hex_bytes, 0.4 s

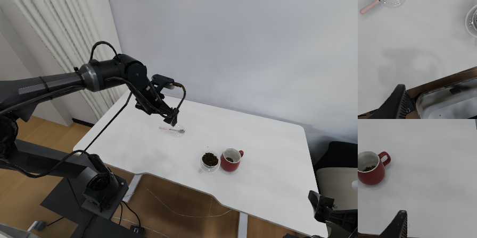R 368 405 125, 18 66 73, 97 0 -24, 100. L -57 409 404, 27 94 22, 81 -9 -59, 100. Camera 756, 0 72 69, 100 0 0

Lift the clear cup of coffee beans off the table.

8008008008008008000008BA91A9E98026F687E000
